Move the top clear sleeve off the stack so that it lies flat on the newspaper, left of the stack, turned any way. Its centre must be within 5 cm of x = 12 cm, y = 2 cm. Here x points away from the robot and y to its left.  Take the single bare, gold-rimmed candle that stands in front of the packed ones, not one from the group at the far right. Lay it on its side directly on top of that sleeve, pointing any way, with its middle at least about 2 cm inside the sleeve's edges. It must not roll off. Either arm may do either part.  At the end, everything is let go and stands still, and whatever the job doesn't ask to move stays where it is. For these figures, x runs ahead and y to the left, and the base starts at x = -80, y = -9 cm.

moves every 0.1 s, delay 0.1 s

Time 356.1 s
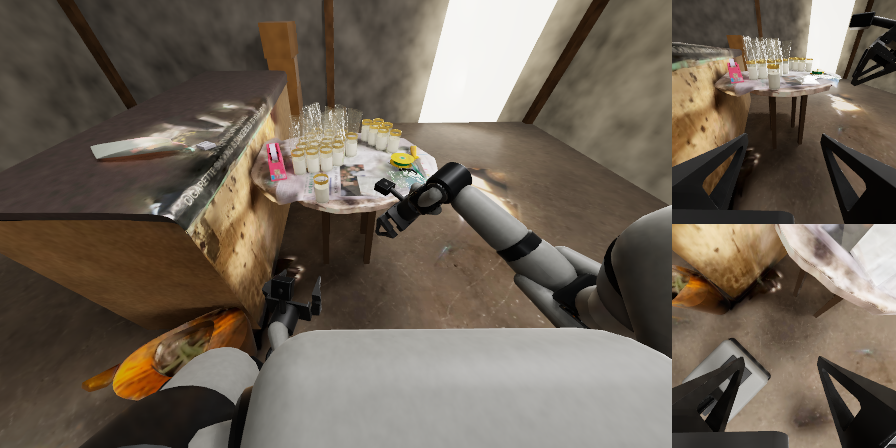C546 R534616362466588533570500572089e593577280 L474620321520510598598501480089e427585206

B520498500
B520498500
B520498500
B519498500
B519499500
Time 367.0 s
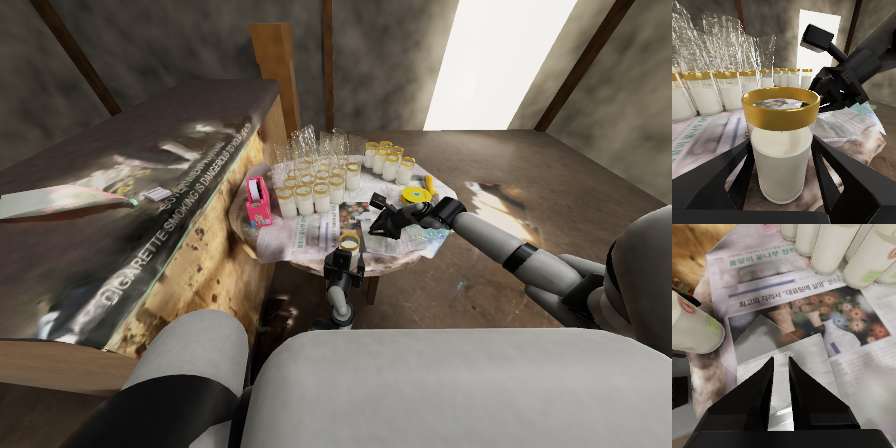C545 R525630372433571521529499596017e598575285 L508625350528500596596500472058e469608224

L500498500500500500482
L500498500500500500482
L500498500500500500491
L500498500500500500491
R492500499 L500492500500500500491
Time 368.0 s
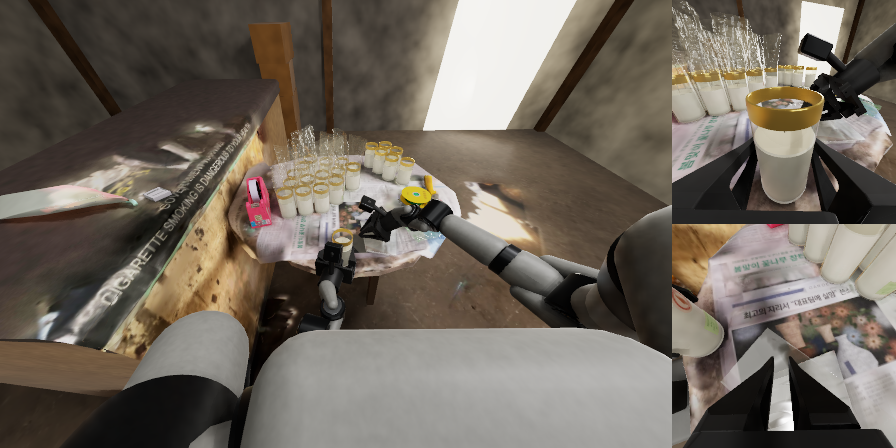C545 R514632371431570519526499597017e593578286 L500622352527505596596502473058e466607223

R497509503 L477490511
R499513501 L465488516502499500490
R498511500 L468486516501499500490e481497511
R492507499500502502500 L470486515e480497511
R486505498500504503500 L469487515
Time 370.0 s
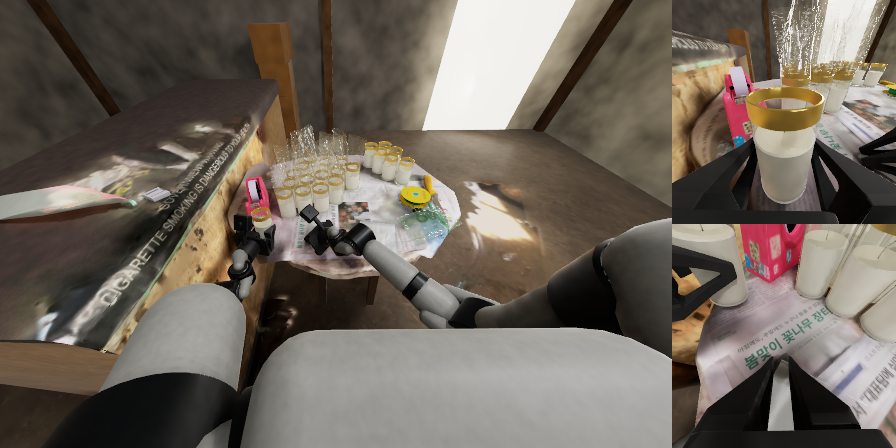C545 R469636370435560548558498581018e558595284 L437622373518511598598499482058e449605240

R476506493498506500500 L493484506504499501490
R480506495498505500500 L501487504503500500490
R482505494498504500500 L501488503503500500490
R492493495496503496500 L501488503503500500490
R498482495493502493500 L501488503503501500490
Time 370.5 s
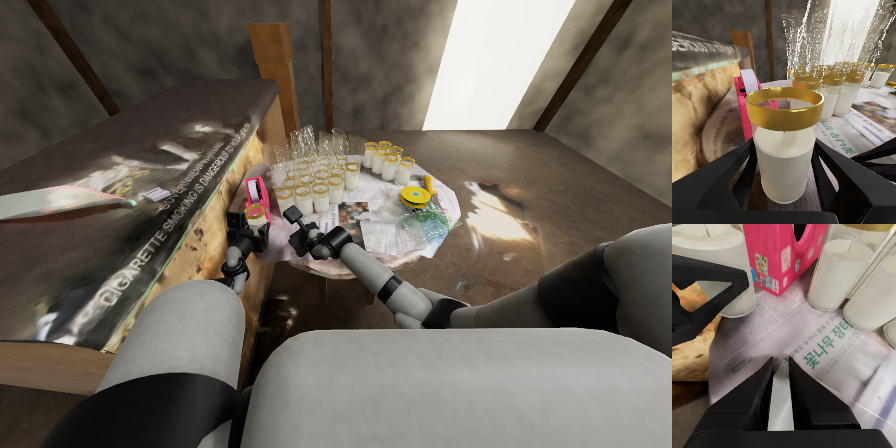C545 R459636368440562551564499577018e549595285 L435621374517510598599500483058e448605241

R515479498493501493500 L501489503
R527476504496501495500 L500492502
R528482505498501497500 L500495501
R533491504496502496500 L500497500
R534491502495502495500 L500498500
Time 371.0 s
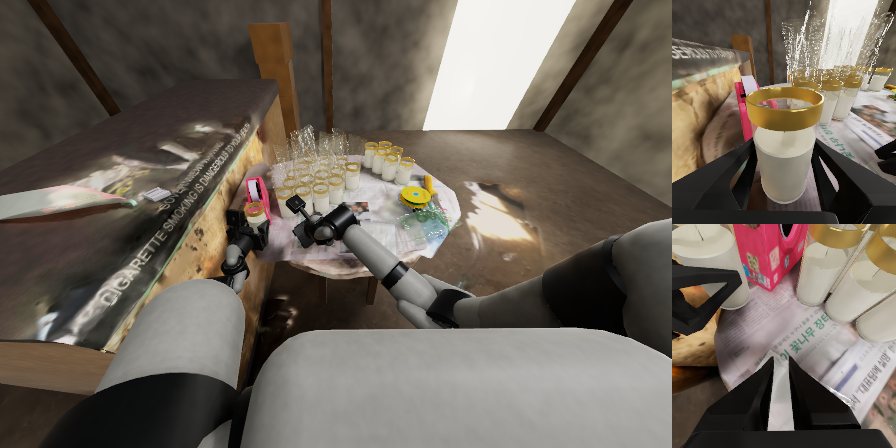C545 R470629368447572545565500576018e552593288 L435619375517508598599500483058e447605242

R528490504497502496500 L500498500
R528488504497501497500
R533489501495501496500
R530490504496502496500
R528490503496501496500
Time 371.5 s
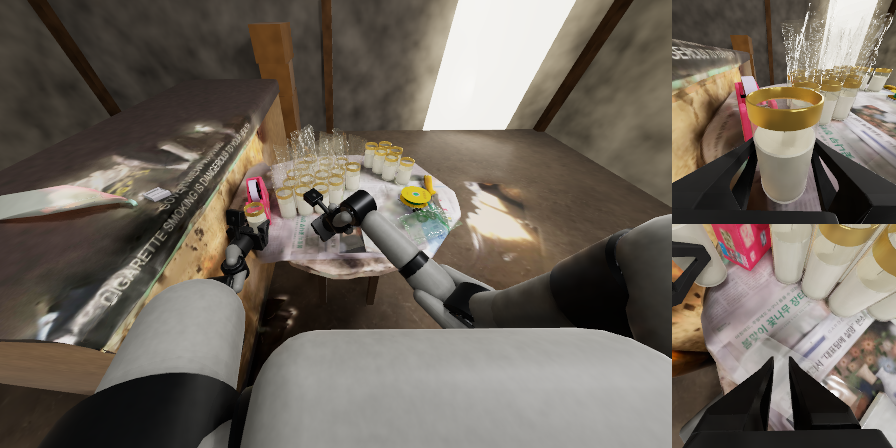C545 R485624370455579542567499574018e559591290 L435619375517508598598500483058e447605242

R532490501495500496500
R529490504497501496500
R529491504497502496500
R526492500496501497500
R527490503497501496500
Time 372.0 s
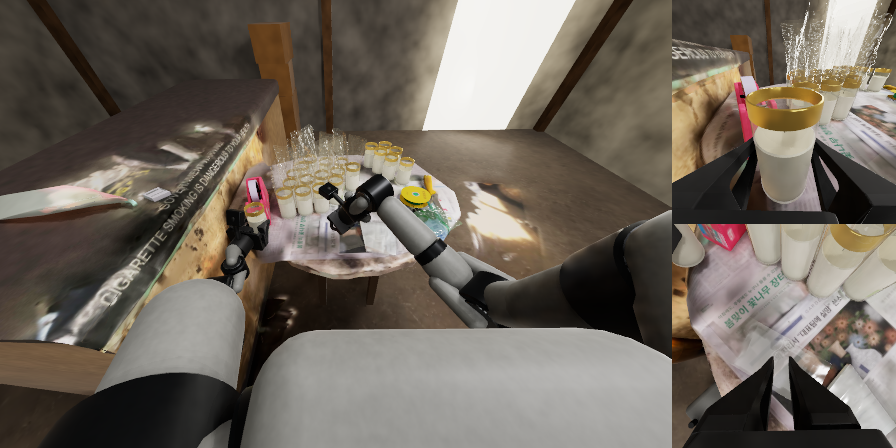C545 R498621371460584536567500574018e566587293 L435619375517508598598500482058e447605242

R518493502498501497500
R512493500
R513494500498500499500e513489504
R516495501498501498500e514486506
R516494504499502497500
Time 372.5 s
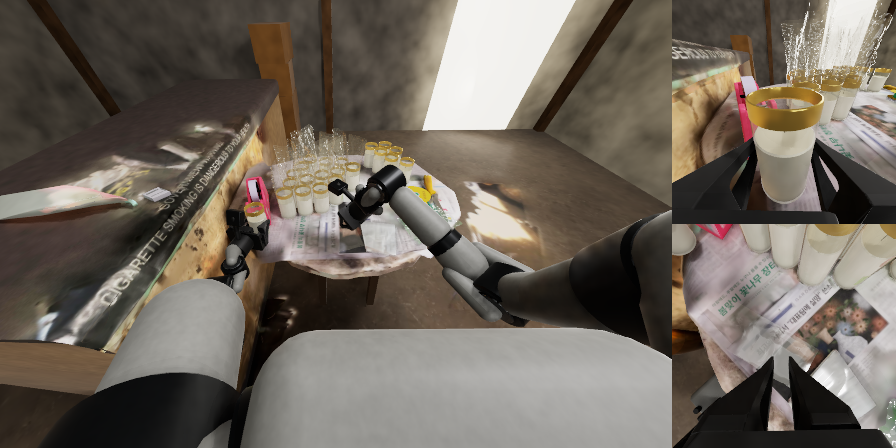C545 R504618371463587533567500574018e571583295 L435619375517508598598500482058e447605242

R513497502
R512498502
R511497501499501499500
R510496500498501499500
R508496500
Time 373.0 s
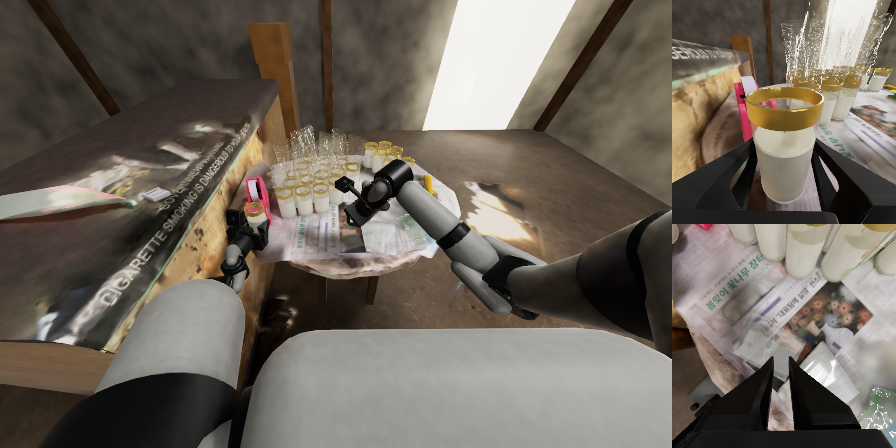C545 R509618372466588533568499573018e574580297 L435619375517508598598500482058e447605242

R505496501e506491503
R503498500e505492503
R505498503
R503499500
hold
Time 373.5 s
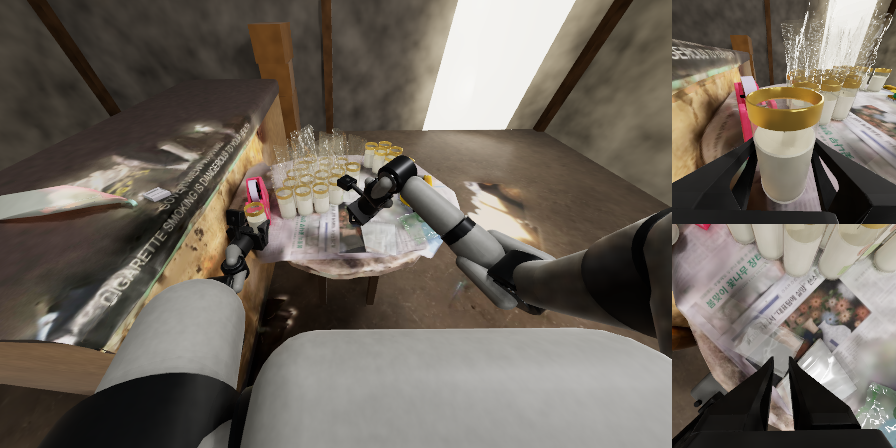C545 R510617372466588532568501573018e576578298 L435619375517508598598500482058e447605242

hold
hold
hold
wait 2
R488507497505495505500
R477515494510491510500
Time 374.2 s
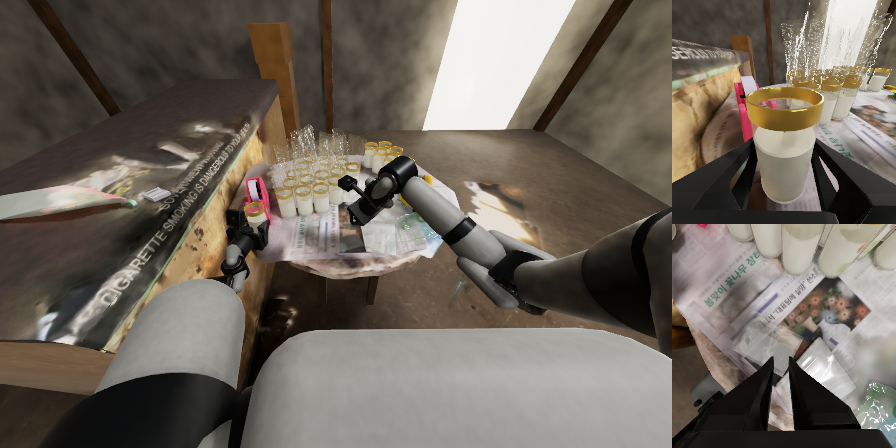C545 R509617373463586535567499574018e577579296 L435619375517508598598500482058e447605242

R476523489509491511500
R481524489507493510500
R483519493506494509500
R485518493505494507500
R489518496503496504500
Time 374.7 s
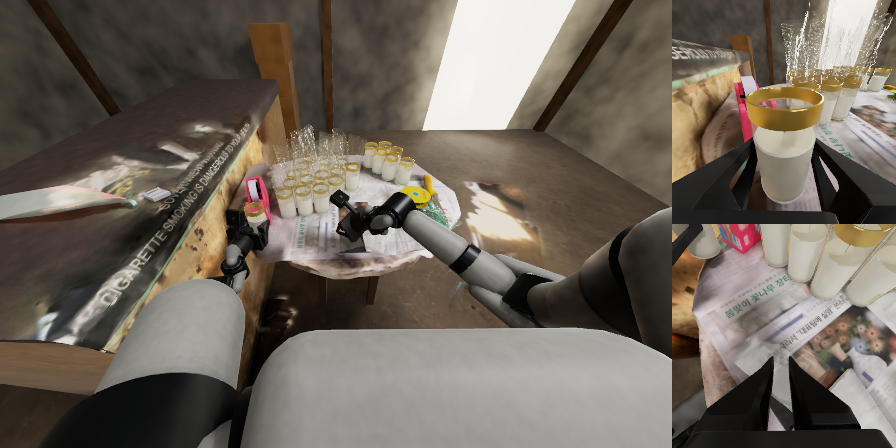C545 R497626369443572540556498583018e581584289 L435619375517508598598500482058e447605242

R494521496501498502500
R496518498
R495516498
R496513499
R497511498
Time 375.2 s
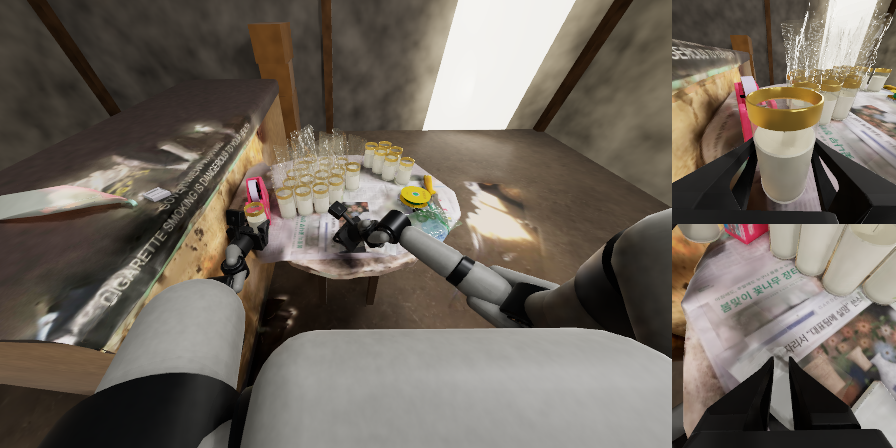C545 R496636369442571540555498583018e580586287 L435619375517508598598500482058e447605242

R495506501
R493505502500499501500
R487505507500499502500
R483505511500500502500
R484504510500500501500
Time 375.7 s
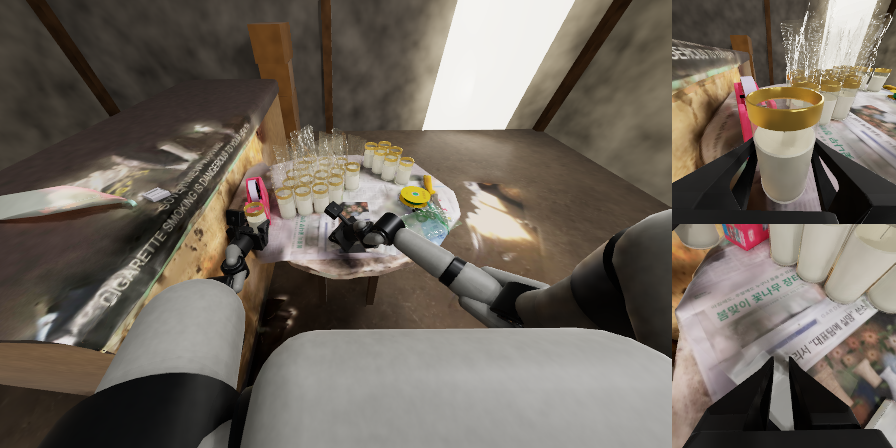C545 R490636373439567542555498583018e576587289 L435619375518508598598500482058e447605242

R487504508500500501500
R494493504
R499481501498500498500
R509475499496501495500
R513468501496503493500
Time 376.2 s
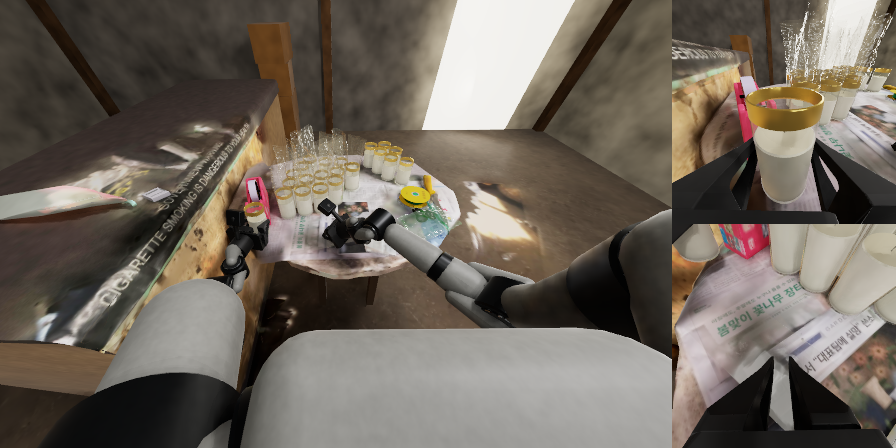C545 R487633373440570539555500583018e572586292 L435619375517508598598500483058e447605242

R524469502494506491500
R531472501493507490500
R531478501494506491500
R525484500495504493500
R520489499496503494500
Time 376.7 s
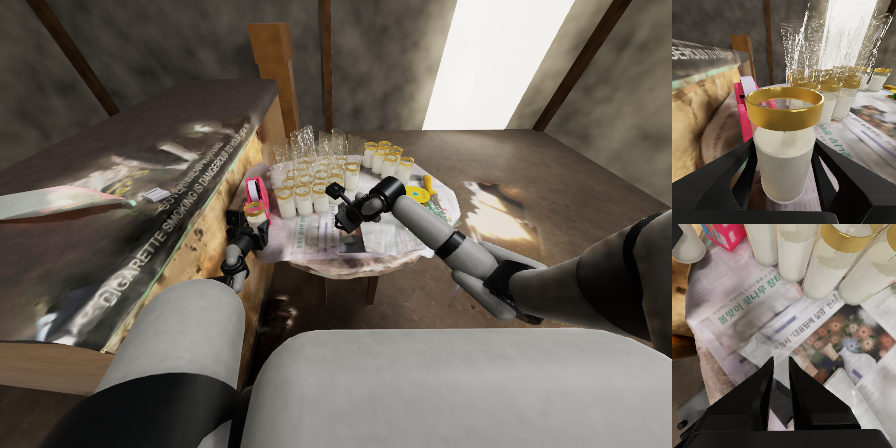C545 R500622372456582535563500578018e575581295 L435619375517508598598500483058e447605242

R515491500498503496500
R512491501498503497500
R511493500497502497500
R510492501497502497500e503489506
R508493501498502498500
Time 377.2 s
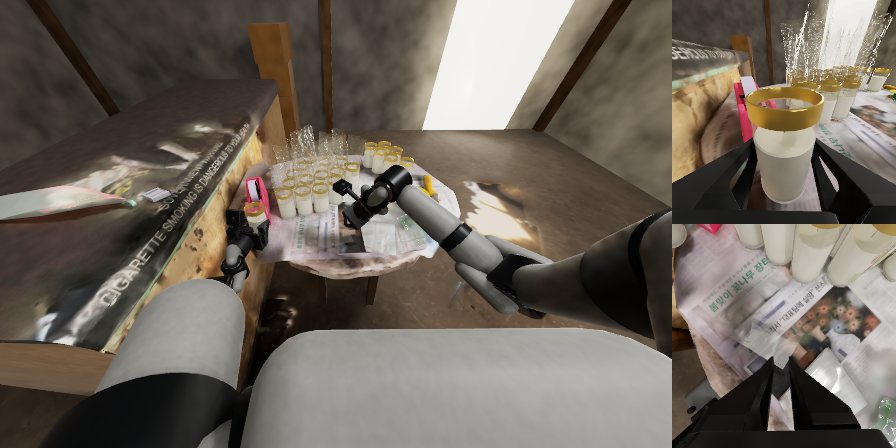C545 R506619372461586533566501575018e576579297 L435619375517508598598500483058e447605242

R510495502499502497500
R511497500498502497500
R510496500497502497500
R508495501498502498500e504489505
R505496502e504490504
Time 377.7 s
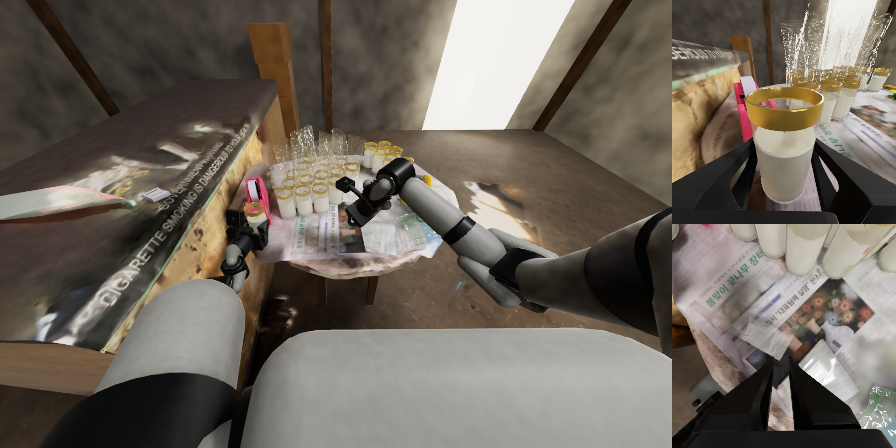C545 R509618372466589531568501573018e576577298 L435619375517508598598500483058e447605242

R504497503
R502500501
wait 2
R510499499501502500500 L509498496493500501490
R519498496502504501500 L517497492486500503490
R524497494502505502500 L520496490484501504490
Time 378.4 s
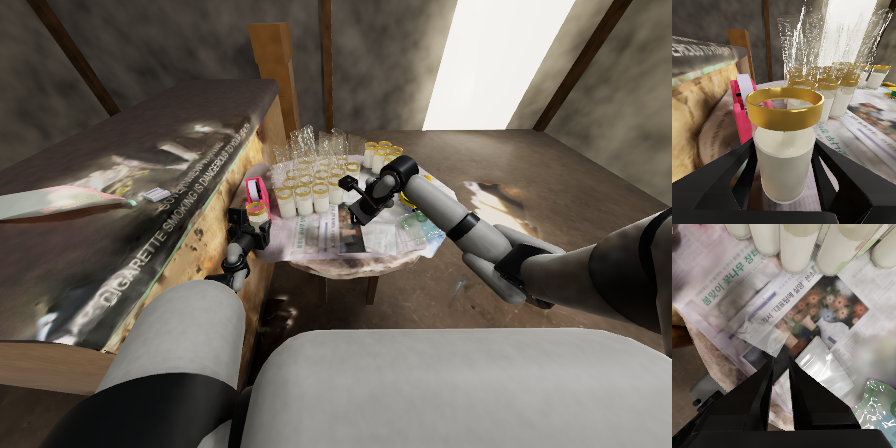C545 R513617372467588534570499571018e579576297 L439618374518517597598500482058e446604241

R524499492501505502500 L519500489483502504490
R524500491501505501500 L520502489483502504490
R523499491501505501500 L521501490483502504490
R523500491501505502500 L523499492484503505490
R523499491501505502500e516504483 L523498493484504505490
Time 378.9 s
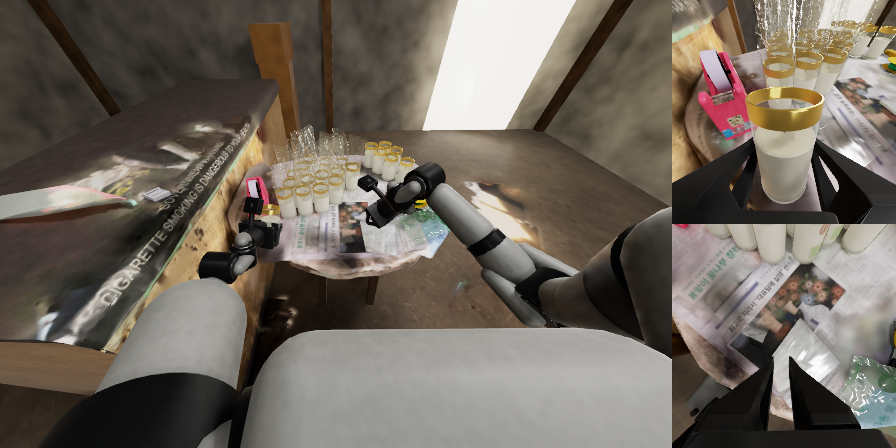C545 R525616370467586540576499565018e586581289 L450619369520547586598500478058e440601243

R523499491501505501500e515503483 L522499493484505505490
R523498493502505501500 L522498493484505506490
R523498494502505502500 L522499494484505506490
R522499492502504502500 L523499496484506506490e491484535
R522498492502504502500 L520500499484506507490e492480538
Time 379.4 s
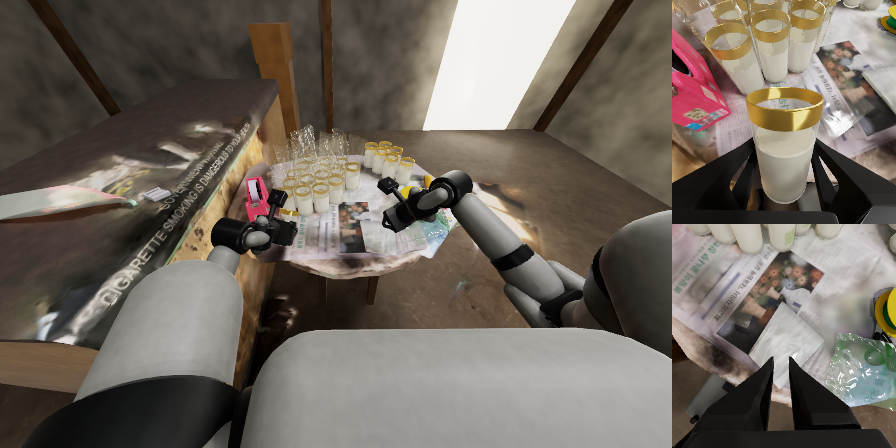C545 R537615367469584545581499558018e593584281 L463620365524572566595499467058e436596256

R522498492502505502500 L515502500484506509490
R518499493502504501500 L515504502485507509490
R513500494501503501500 L517505503485508508490
R506499496 L517505504485508508490
R502497499 L515505505486507508490
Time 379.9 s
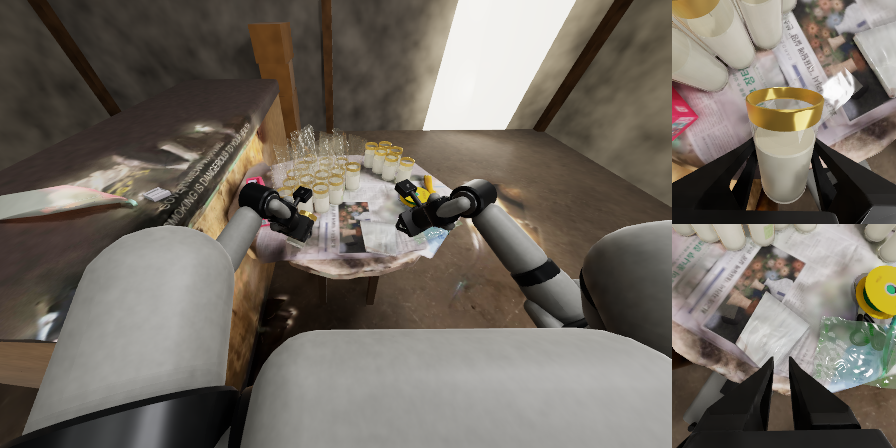C545 R546615365470582549585499553018e597586275 L473624364520590538589500454058e435584276

R499497499 L513504507487507509490
R499497499 L512504506487507510490e509459540
R499497499 L510502508487507510490e513452542
R499497499 L507498513488507511490
R500498500 L507497514490506509490
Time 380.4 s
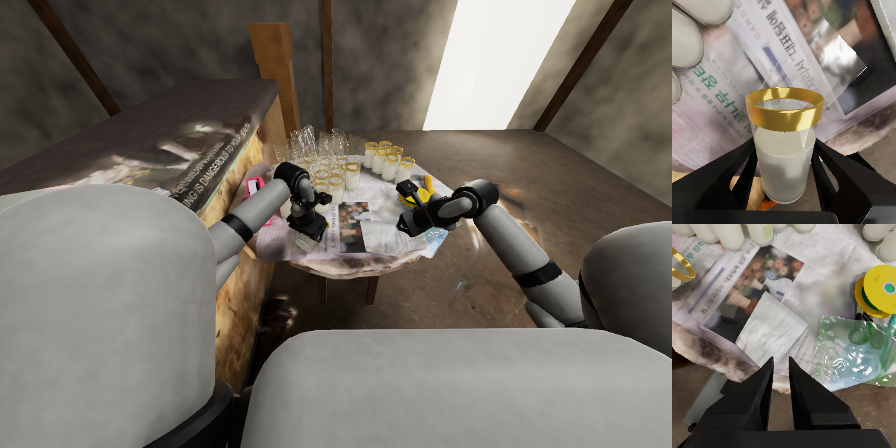C545 R546615364470582549585499553018e597586274 L478630365508599510582499443058e440568294

L507497514493505508490
L504502508496502505490
L502504505499501503490
L500508501e509486506
L498508500498500503490e509484506
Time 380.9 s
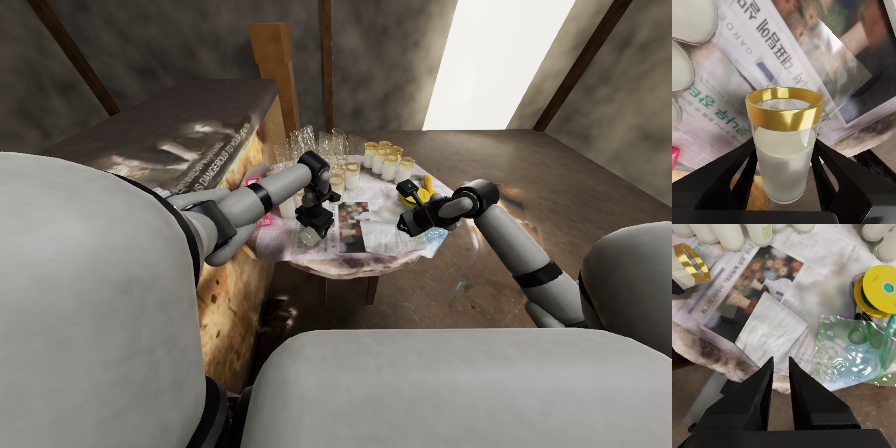C545 R546615364470582549585499553018e597586274 L481632369503600502579499439058e449555303

L497504502499500503490
L500502504
L501505501499500502490
L499504499e507493503
Le504492502
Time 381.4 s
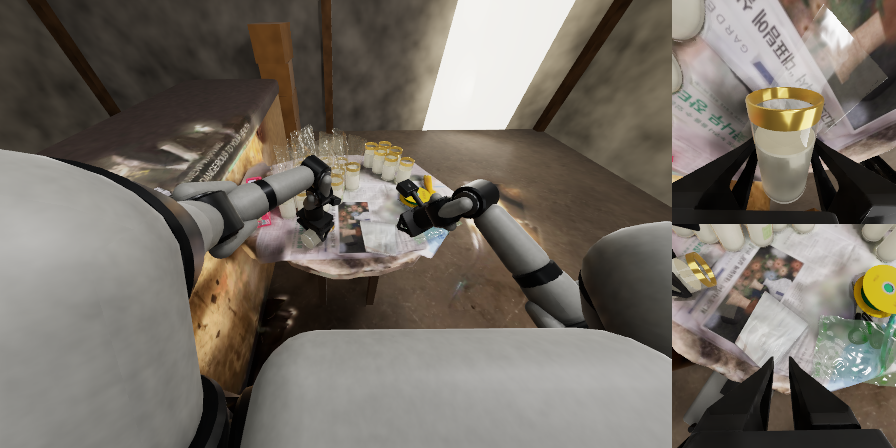C545 R546615364470582549585499553018e597586274 L481634370500600501579500439058e452552305

hold
L498501499
L498501499
L499501498
L499501498
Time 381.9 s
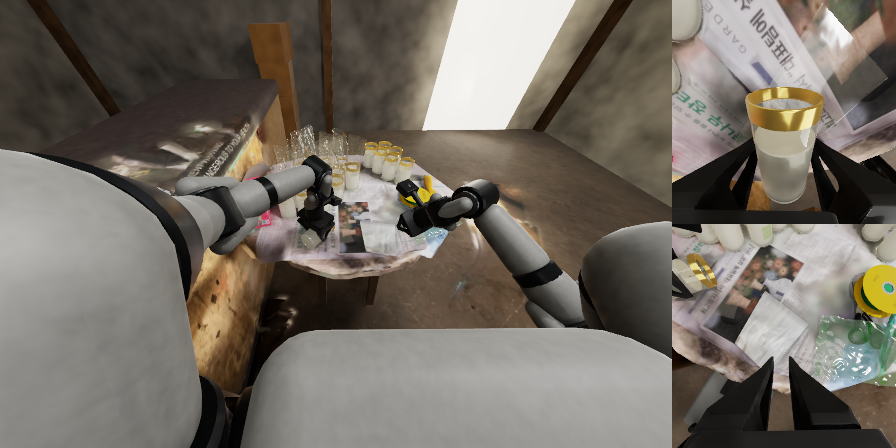C545 R546615364470582549585499553018e597586274 L481634370500600501579501439058e453551306

hold
hold
L499500499500500500528
L499500500500500500528
L499499499500500500519
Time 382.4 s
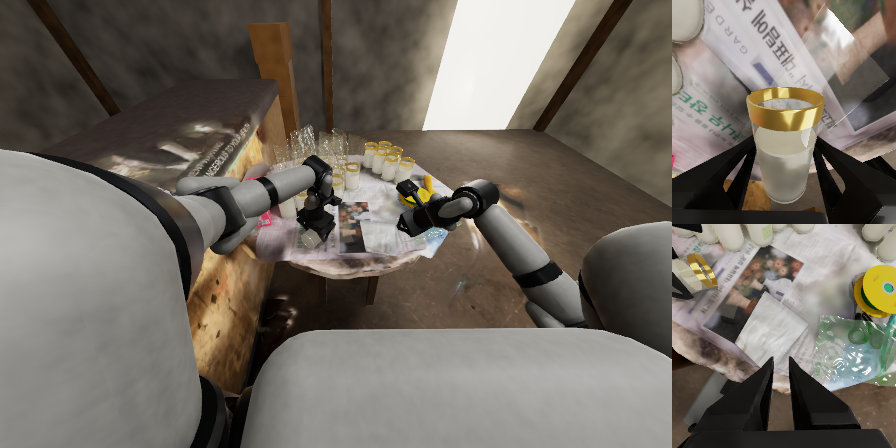C545 R546615364470582549585499553018e597586274 L481634370499600501579501439082e453551306

hold
hold
L502499499
L502499499
L501486500
L500474500
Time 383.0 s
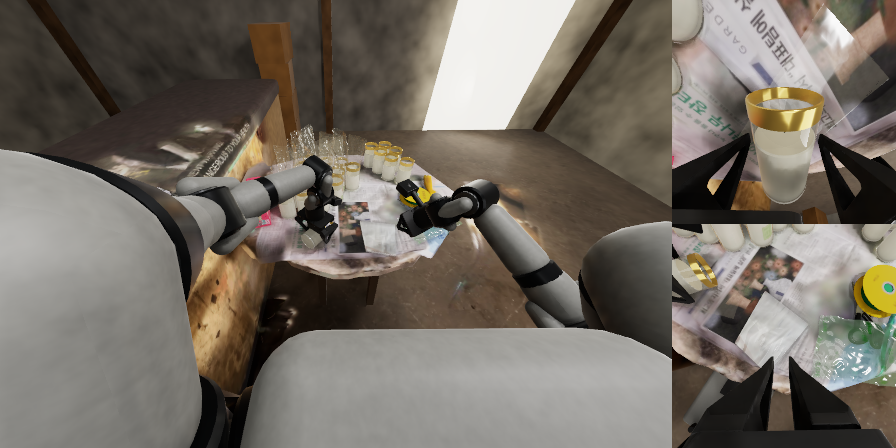C545 R546615364470582549585499553018e597586274 L482634369500600500579500438084e451550305

L495462498503500498500
L490456497506499496500e469479489
L481462490507498496500e459480482
L475467487508497496500
L479477487507497495500
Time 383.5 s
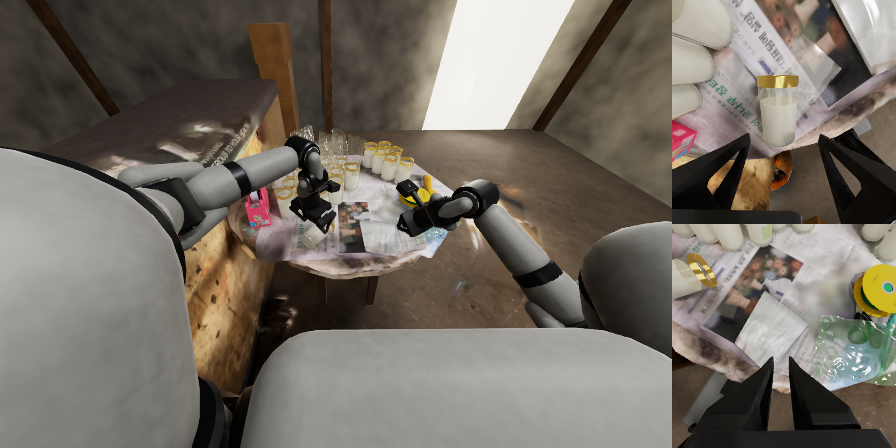C545 R546615364470582549585499553018e597586274 L480615365507599509579500438084e439543300

L482489490505497497500
L486495492504497498500e484479486
L491495494503498498500e489476489
L490490498503498499500
L492487502504498499500
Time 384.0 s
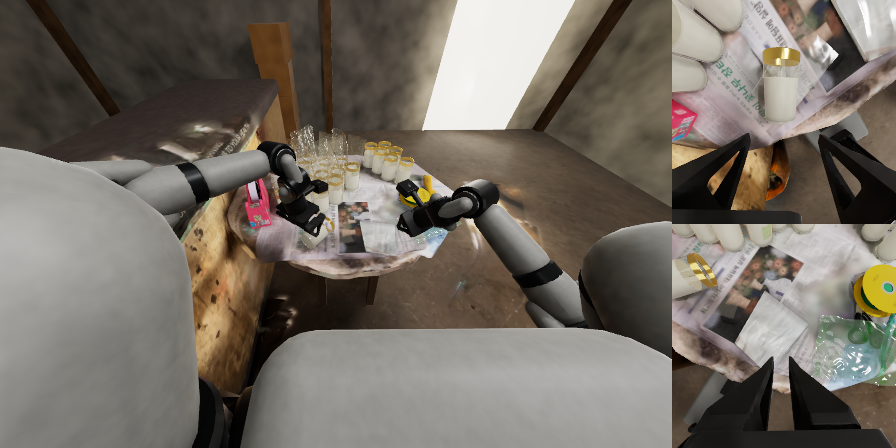C545 R546615364470582549585499553018e597586274 L474612360512598516581500441084e429538292

L494492498503499499500
L494493497503499498500e493485491
L494494497503499498500e494483492
L494494499
L498493502
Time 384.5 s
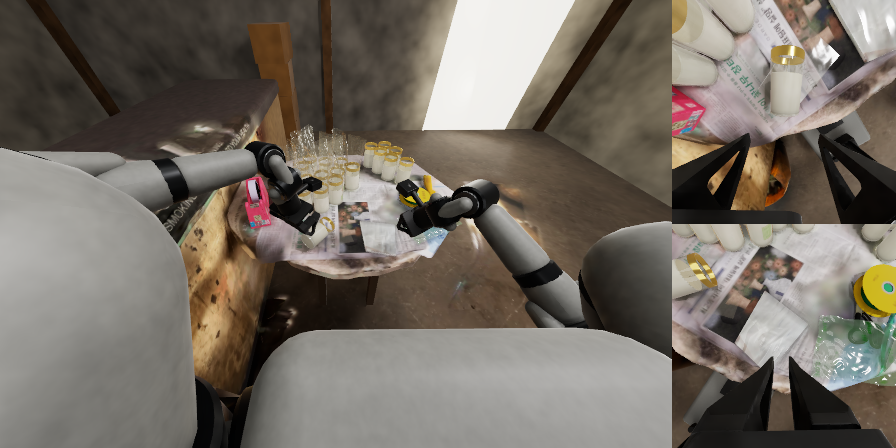C545 R546615364470582549585499553018e597586274 L471610358513597520582501442084e426533288

L501496502
L501497501
L501497501
L501496502
L501497501
L500497501
L500498501
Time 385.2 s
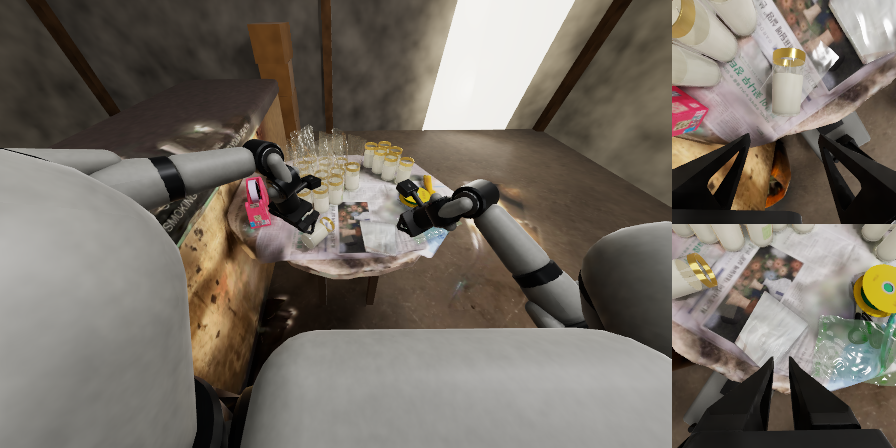C545 R546615364470582549585499553018e597586274 L472610358513597520582501442084e426532288

L500498501
hold
hold
hold
hold
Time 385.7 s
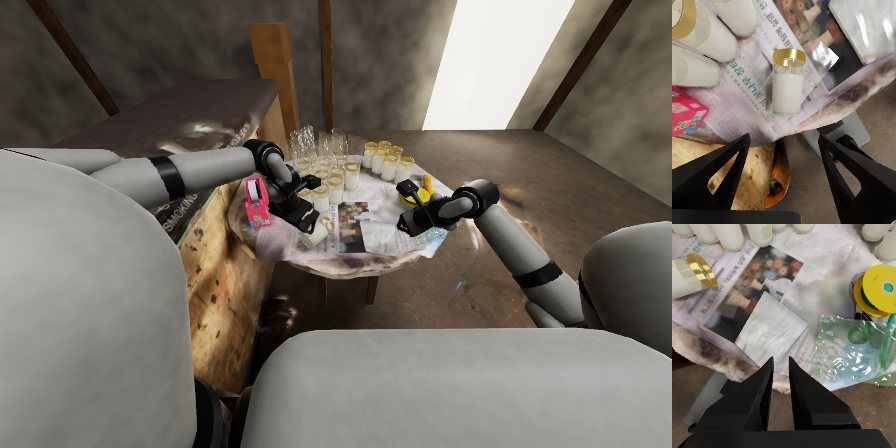C545 R546615364470582549585499553018e597586274 L472610358513597520582501442084e426532288

hold
hold
hold
hold
hold
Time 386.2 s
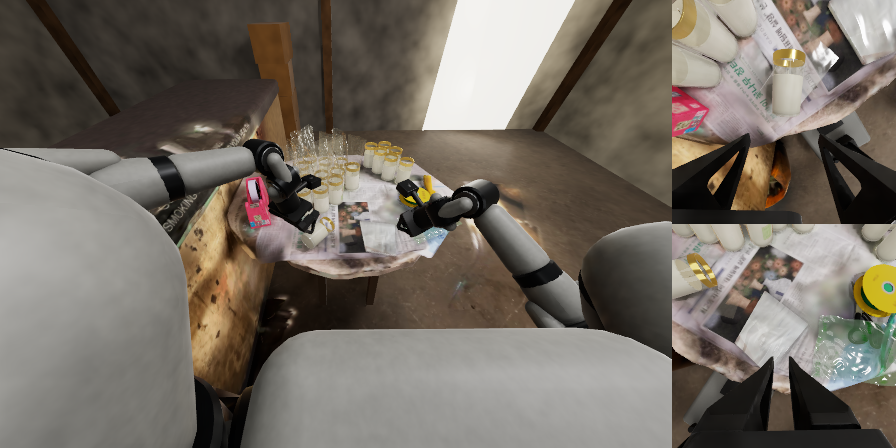C545 R546615364470582549585499553018e597586274 L472610358514597520582501442084e426532288

done
